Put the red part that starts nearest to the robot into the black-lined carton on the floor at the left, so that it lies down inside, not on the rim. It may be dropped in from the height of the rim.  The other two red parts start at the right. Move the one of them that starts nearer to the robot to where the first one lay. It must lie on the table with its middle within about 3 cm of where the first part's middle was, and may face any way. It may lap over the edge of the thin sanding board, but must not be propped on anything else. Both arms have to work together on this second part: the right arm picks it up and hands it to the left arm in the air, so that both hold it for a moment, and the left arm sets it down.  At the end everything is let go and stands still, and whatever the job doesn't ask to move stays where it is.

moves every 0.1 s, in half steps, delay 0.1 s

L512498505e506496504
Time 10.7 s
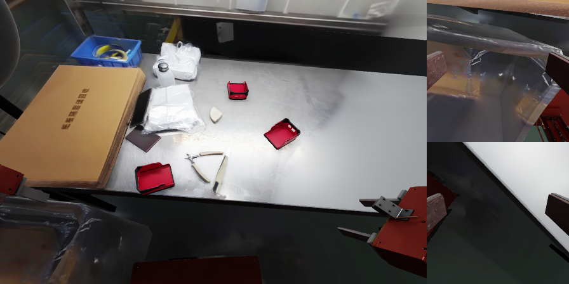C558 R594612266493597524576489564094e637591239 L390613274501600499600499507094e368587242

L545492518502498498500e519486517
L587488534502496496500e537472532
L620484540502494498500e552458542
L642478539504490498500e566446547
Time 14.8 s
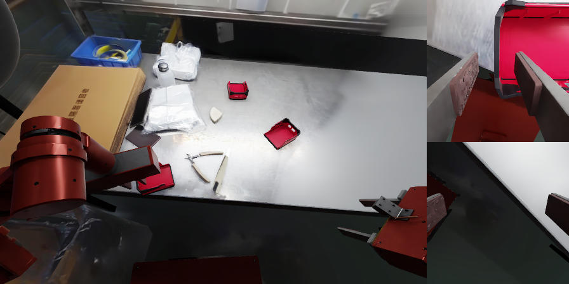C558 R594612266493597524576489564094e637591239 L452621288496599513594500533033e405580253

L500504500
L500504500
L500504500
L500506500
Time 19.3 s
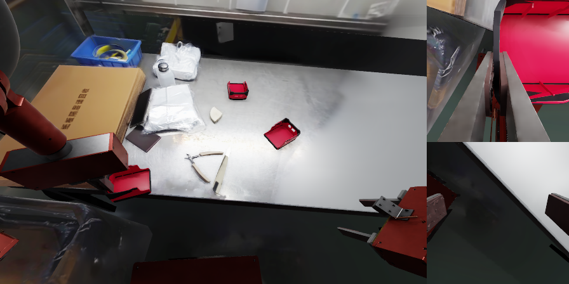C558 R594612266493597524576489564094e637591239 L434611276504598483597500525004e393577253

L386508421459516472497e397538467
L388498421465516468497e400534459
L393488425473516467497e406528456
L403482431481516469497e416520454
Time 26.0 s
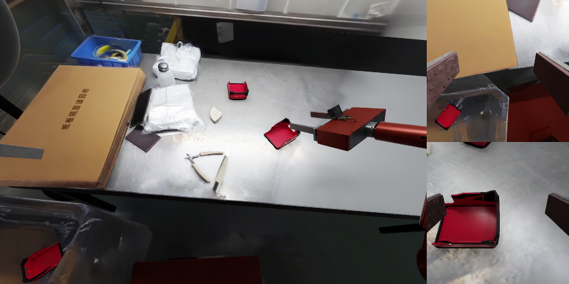C558 R580608341459562566585501552094e623602239 L409581291525591535596481481070e373573250

hold
hold
hold
hold
R498510502500500500460
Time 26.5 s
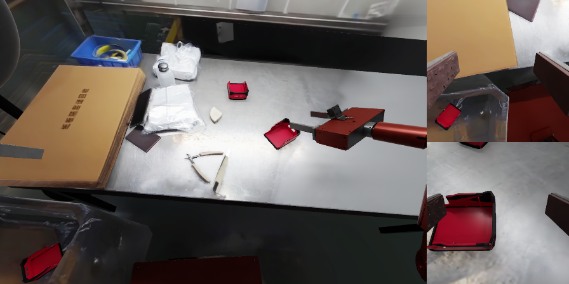C558 R580608341459562567585501552094e622603239 L409581291525591535596481481070e373573250

R494520504500500500460
R494524504500500500460
R494522504500500500473
R496514502500500500486
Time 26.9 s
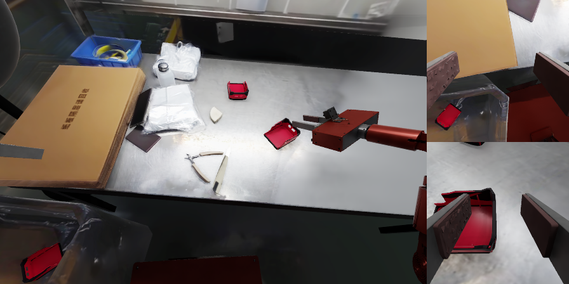C558 R579612342459562567585501552037e621604238 L409580291525591535596481481070e373573250

R498512504500500500495
R496516506
R496514504
R496514504
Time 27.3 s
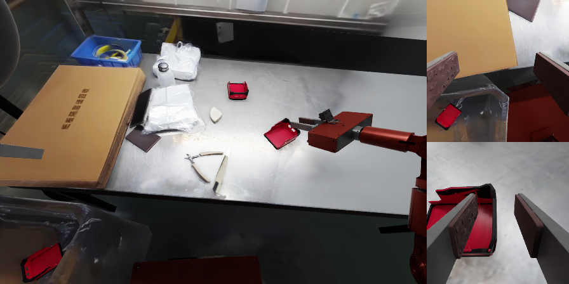C558 R578615343459562567585501552033e621605237 L409580291525591535596481481070e373573250

R496512504
R498512504
R498510504
R498510504
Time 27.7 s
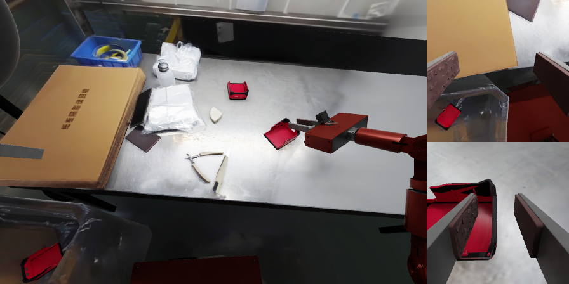C558 R578618344459562567586501552033e620606237 L409580291525591535596481481070e373573250

R498508504
R498508502
R498508502
R498506502e488504501
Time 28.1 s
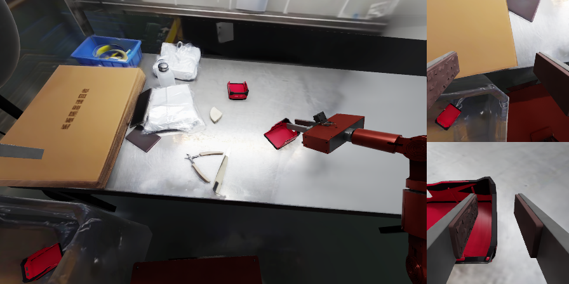C558 R577619345459562567586501552033e619607237 L409580291525591535596481481070e373573250

R498506502e488504501
R498504502
R500504502
R500504502
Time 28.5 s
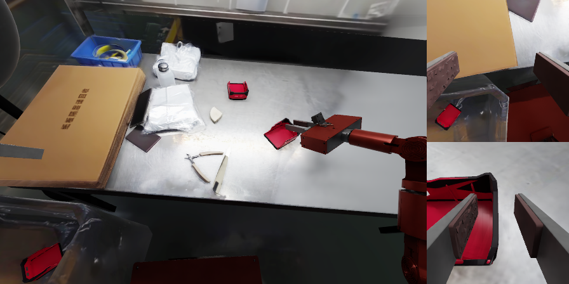C558 R577621345459562567585501552033e618607237 L409580291525591535596481481070e373573250

R498504502
R498504502
R500504502
R500504502
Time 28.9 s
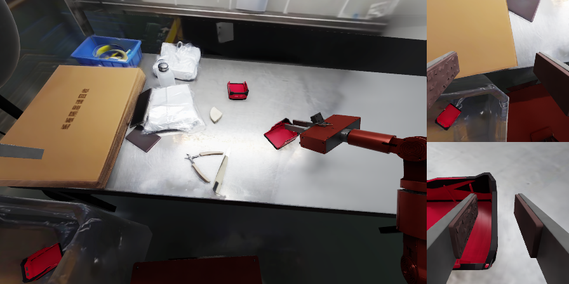C558 R577621346459562567585501552033e617608237 L409580291525591535596481481070e373573250

R498506500
R498506500
R500504502
R500504502
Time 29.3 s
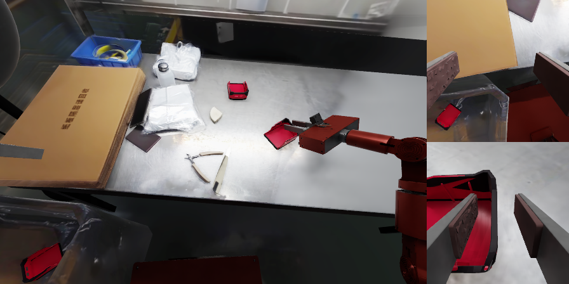C558 R577622346459562567586501552033e617608237 L409580291525591535596481481070e373573250

R500504502
hold
hold
hold
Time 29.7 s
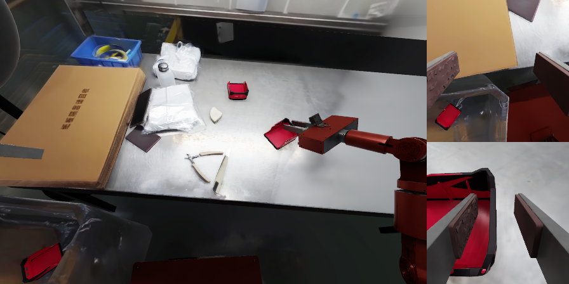C558 R577623346459562567586501552033e617608237 L409580291525591535596481481070e373573250

hold
R498500500500500500467
R498500500500500500467
R500500500500500500484
hold
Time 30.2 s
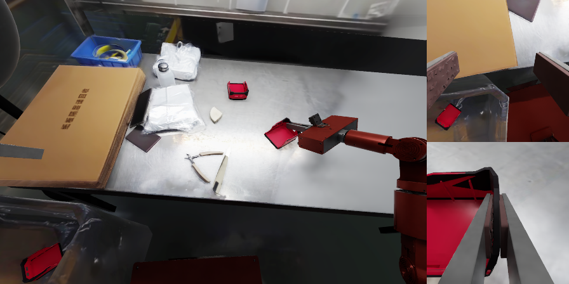C558 R576623346459562567585501552004e617608237 L409580291525591535596481481070e373573250

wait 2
R502488496
R506478490
R506476490
R506474490
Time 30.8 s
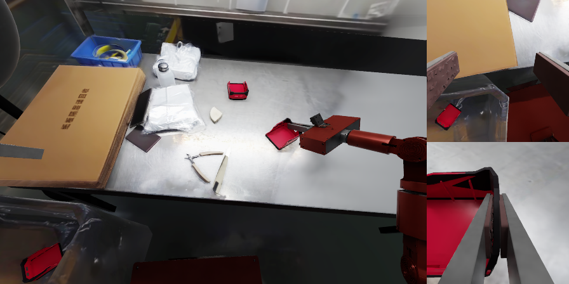C558 R577620345459562566585500552004e618607237 L409580291525591535596481481070e373573250

R506474490
R506474490
R506476490
R506476490
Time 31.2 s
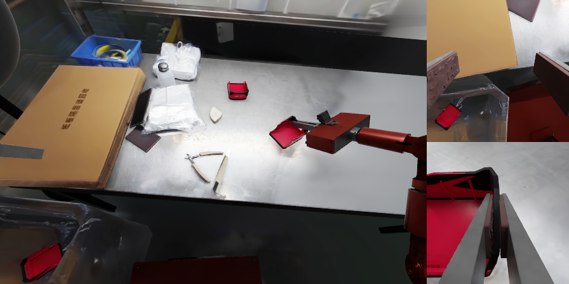C558 R578615342459562566585500552004e620606238 L409580291525591535596481481070e373573250

R506474490
R506474490
R504486494
hold
